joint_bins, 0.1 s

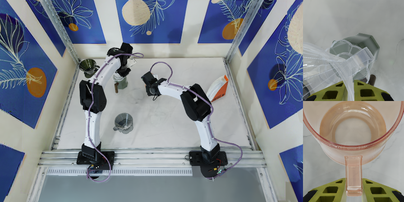R joints 41 123 90 -29 18 29, 423 -12 53, 53 6 -84, 13 -99 1, 14. L joints -19 125 121 -66 -18 28, 490 188 159, 40 19 -90, -60 -68 -41, 5. Camera -207 -15 950, 52 2 -85, 0 -100 -2

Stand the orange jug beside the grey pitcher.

128 128 128 128 128 128 0 128 128 128 128 128 128 0
